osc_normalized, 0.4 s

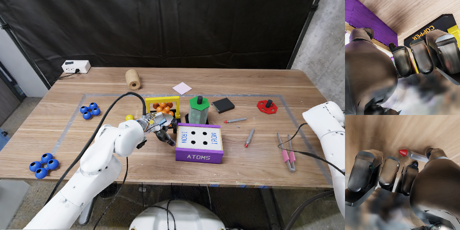R 589 -624 10, 50 -3 -87, 5 100 -1, 25, tips -21 -142 240, -20 -179 240, -3 -138 146, 20 -138 142, 36 -148 131. L 443 27 66, -1 -35 -94, 100 -3 0, 38, tips -32 143 230, -32 189 230, -6 148 137, 11 154 131, 27 162 117. Camera 30 23 631, 68 1 -73, 1 -100 -1

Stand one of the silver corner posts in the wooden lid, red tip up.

[0.009, -0.005, -0.023, 0.000, 0.000, 0.000, 0.41, 0.000, 0.000, 0.000, 0.000, 0.000, 0.000, 0.000, 0.000, 0.000, 0.000, 0.000, 0.000, 0.000, 0.000, 0.000, 0.000, 0.000, 0.000, 0.000, 0.000, 0.000, 0.16, 0.000, 0.000, 0.000, 0.000, 0.000, 0.000, 0.000, 0.000, 0.000, 0.000, 0.000, 0.000, 0.000, 0.000, 0.000]
